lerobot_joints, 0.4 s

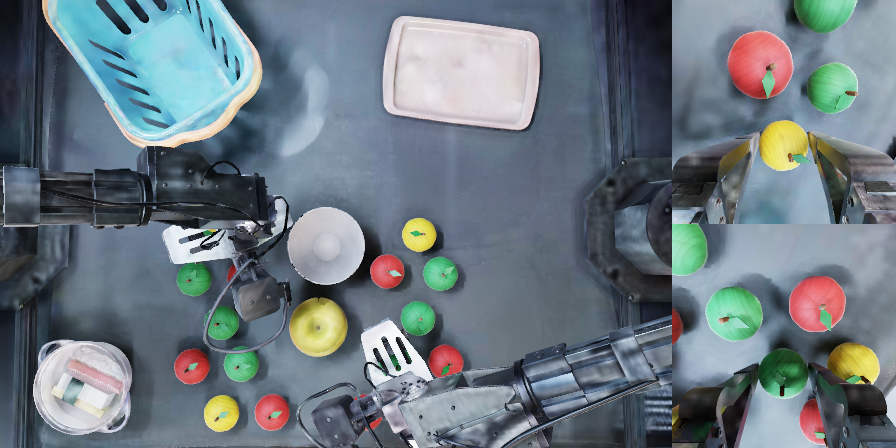R joints 26 19 10 0 58 1, -183 -92 33, -1 1 -100, -91 -42 0, 46. L joints 4 19 17 -8 74 76, -8 151 32, -15 34 -93, -32 87 37, 42. Camera -34 -9 719, 7 0 -100, -1 -100 0
{"right_j1.pos": 25.7, "right_j2.pos": 19.3, "right_j3.pos": 10.4, "right_j4.pos": -0.2, "right_j5.pos": 58.4, "right_j6.pos": 1.2, "right_grip.pos": 74, "left_j1.pos": 3.6, "left_j2.pos": 18.7, "left_j3.pos": 17.5, "left_j4.pos": -8.2, "left_j5.pos": 73.8, "left_j6.pos": 75.6, "left_grip.pos": 68}

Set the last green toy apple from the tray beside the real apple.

{"right_j1.pos": 25.8, "right_j2.pos": 19.9, "right_j3.pos": 10.2, "right_j4.pos": -0.5, "right_j5.pos": 58.7, "right_j6.pos": 1.4, "right_grip.pos": 100, "left_j1.pos": 3.6, "left_j2.pos": 19.5, "left_j3.pos": 17.8, "left_j4.pos": -8.2, "left_j5.pos": 73.2, "left_j6.pos": 75.7, "left_grip.pos": 100}
